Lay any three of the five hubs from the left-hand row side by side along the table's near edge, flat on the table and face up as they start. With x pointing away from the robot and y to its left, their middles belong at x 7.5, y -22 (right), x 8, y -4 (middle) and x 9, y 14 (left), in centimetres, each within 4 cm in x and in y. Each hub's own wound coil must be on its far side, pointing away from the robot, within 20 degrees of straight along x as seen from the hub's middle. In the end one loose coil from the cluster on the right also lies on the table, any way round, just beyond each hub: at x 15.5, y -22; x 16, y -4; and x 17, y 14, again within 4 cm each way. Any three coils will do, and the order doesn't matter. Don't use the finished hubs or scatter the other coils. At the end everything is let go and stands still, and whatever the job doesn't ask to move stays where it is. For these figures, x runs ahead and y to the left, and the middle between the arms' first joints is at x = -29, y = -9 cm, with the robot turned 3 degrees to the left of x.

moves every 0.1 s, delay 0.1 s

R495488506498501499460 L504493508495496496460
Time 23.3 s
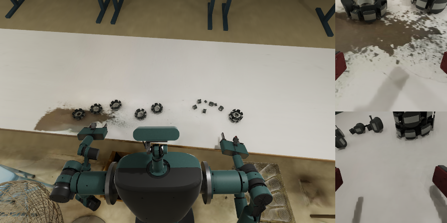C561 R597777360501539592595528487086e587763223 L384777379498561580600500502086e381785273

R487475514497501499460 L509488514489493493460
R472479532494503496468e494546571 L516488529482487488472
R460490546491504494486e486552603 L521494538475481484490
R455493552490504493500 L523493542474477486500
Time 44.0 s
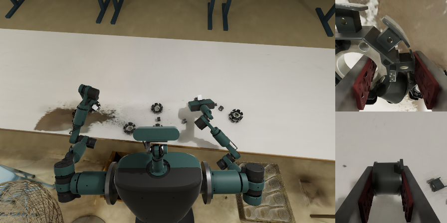C561 R549772425489562577599500514020e594771323 L367776407481598509456500410030e370750342

hold
R486500497500498500490
R471500494499497500490
R453500490498495500490
R440499488499493499490
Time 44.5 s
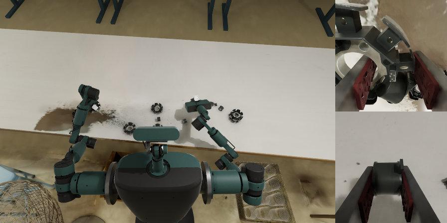C561 R541772423487563576598500517020e589771324 L367776407481598509456500410030e370750342

R436499487499491499490e458498499
R436499487499490500490e457497497
R435499486499490501490
R436500487499489500490
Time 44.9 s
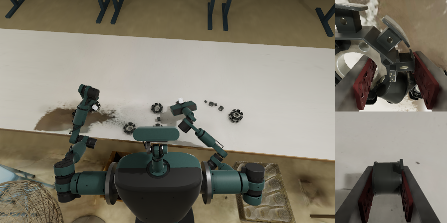C561 R514772417477565573595500530020e574769324 L367776407481598509456500410030e370750342

R436499487499489500490
R437499487500489500490e466489497
R436499486500488500490e465489495
R436499486500489501490
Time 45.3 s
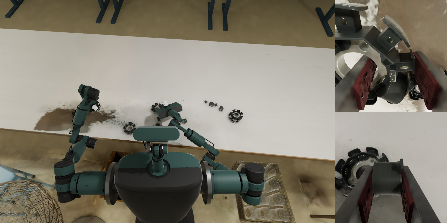C561 R488772412466565568589500545020e561764325 L367776407481598509456500410030e370750342

R437498487501490501490
R437498486501490501490
R437499486501490501490
R438499487501491501490
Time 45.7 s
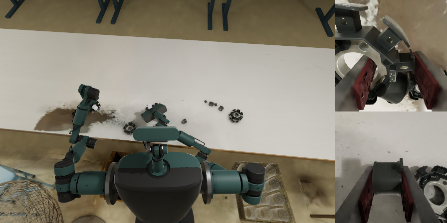C561 R461772406455564562581500558020e548757324 L367776407481598509456500410030e370750342

R447505489501493501490e468481489
R455511490502494501490e472484487
R472520493501497500490
R486526496
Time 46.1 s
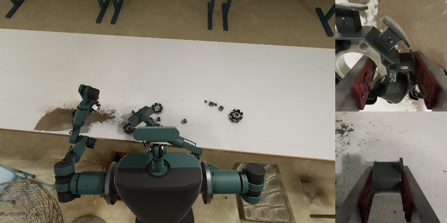C561 R440776402448563558575500566020e537750321 L367776407481598509456500410030e370750342

R495522499
R499516499
R500508500
R500503500
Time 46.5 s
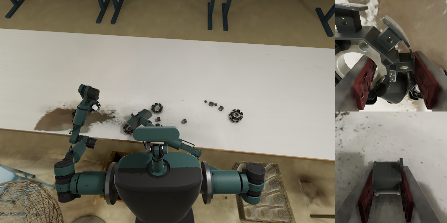C561 R438784401449563559575500566020e535750319 L367776407481598509456500410030e370750342

hold
hold
R500499500500499501520
R500500500500499501520
R500501500500500500515
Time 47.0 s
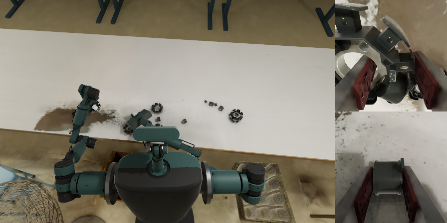C561 R437784401448563558575500567032e536751319 L367776407481598509456500410030e370750342

hold
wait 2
R505487494
R511474488
R526465485499503500500 L513494497500503499490
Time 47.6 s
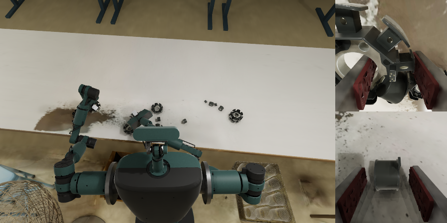C561 R439781399448563558574500567039e537752318 L367776407481598509456500410030e371750343

R539462484497506499500 L527488493500507499490
R552476491497507499500 L544487489500512499490
R561491498497508499500 L556488486500516498490
R565500501497510498500 L561493485500519497490
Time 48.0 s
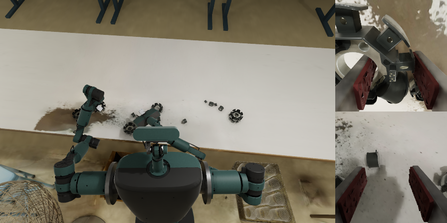C561 R457768394453565560580501560039e543759317 L381771404484598512445501417030e376751344

R565500502497510498500 L561499485500520498490
R565501503497511499500 L560501486500522498490
R564501503497511499500 L560500486500523498490
R564502503498511499500 L560500487500523499490
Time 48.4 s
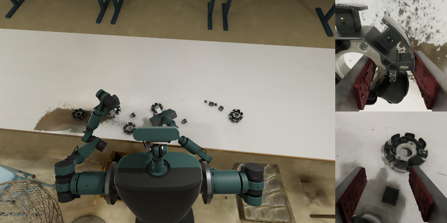C561 R484768396465569564588502547039e553767315 L407770398491598516422503438030e387753344

R564501503498512499500 L560500488501524499490
R564501502498512499500e529510503 L560500488501524499490
R563500502499511499500e532509504 L558500488501523499490
R565501503500511498500 L560500488501524500490
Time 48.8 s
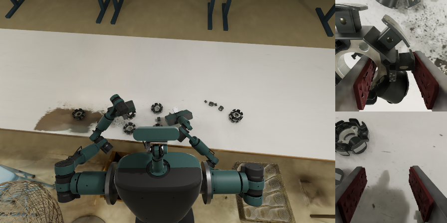C561 R511768397477571567595501531039e563772314 L432770393498598519405504469030e398753345

R565501503500512499500 L560500489501525500490
R565501503500511500500 L560499489501524500490
R565501503500510500500e536506501 L559499489501523500490
R565500502500509499500e541505501 L560499489501523500490
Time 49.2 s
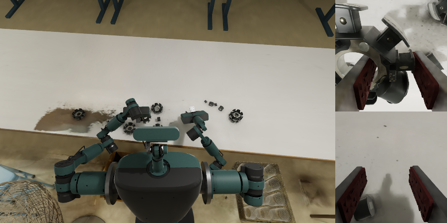C561 R539768398489571569599501515039e575775313 L458771388505598519400504505030e409750346

R565500502501509499500 L561499489501523501490
R551500502501507500500 L560499489501522501490e543489491
R540501502501504500500 L561498488501521500490e547490486
R520500501e524498502 L563499486501520500490
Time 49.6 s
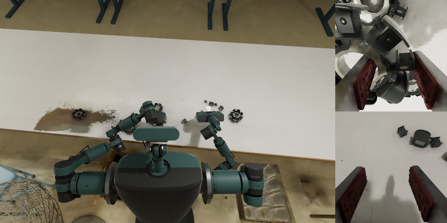C561 R563769399497571571600500504039e589777313 L483771384509598518408501539030e424744345

R506500500e519496505 L562499487501519500490
L561499486501517500490
L561500486501516500490e545476480
L550511489501514500490e538486477
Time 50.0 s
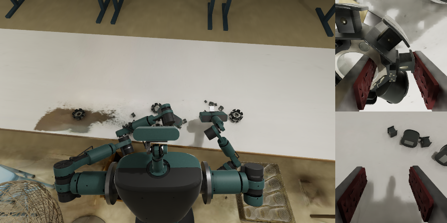C561 R567769399498571571600500503039e595777313 L509771379513598516422500562030e439736341

L540522489500511500490
Re507497504 L522527494500507500490
Re508497504 L510528497500504500490
L504524499
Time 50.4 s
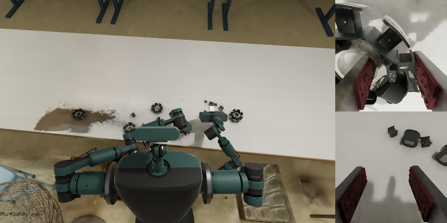C561 R567769399498570571600500503039e596776313 L523780375515598515432500573030e449732335

L501518500e503510492
L500509500e503507493
L501503499
L500500500
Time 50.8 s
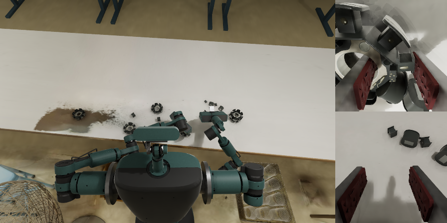C561 R567769399498570571600500503039e597776314 L524786376515598515433499574030e450735333

hold
hold
L500500500500500500514
L500500500500499500514
L500500500500499500510
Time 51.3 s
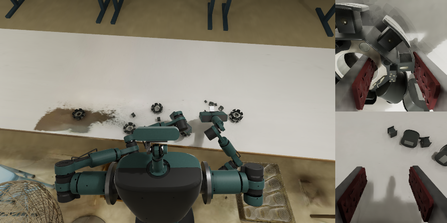C561 R567769399498570571600500503039e597776314 L524786376515598515432499574038e450735333

hold
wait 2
L498487498
L496473496
L486462490503501495500
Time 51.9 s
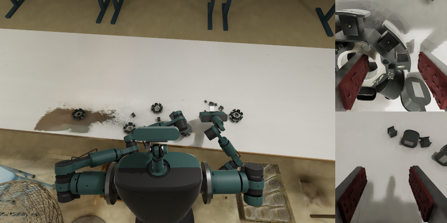C561 R567769399498570571600500503039e597776314 L523783375515598515432499573043e449736333

L477456484506501491500
L471477483505500493500
L473492484504500495500
L484500491
